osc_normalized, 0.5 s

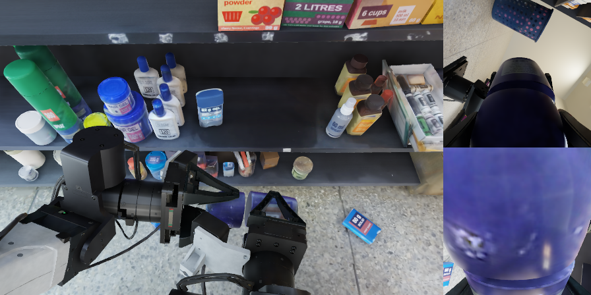R 183 -66 171, 89 -15 -44, 43 -11 90, 53. L 188 -3 174, -5 -99 -13, 43 -14 89, 57. Camera 54 4 554, 53 0 -85, 0 -100 0

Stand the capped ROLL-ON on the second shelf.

[0.008, 0.134, 0.049, 0.190, 0.056, 0.043, 0.77, -0.026, -0.023, -0.002, 0.002, -0.088, -0.048, 0.68]
